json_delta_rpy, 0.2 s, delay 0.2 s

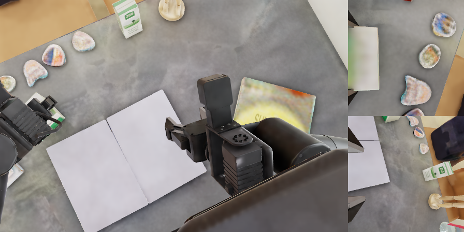R 279 -28 223, 60 12 -79, -10 -97 -22, 65. L 466 290 57, 32 13 -94, 38 -93 0, 77. Camera 178 47 919, 17 -8 -98, -42 -91 0

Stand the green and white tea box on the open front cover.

{"left": {"position": {"x": 0.3, "y": 0.4, "z": 26.8}, "grip": 0.47}}
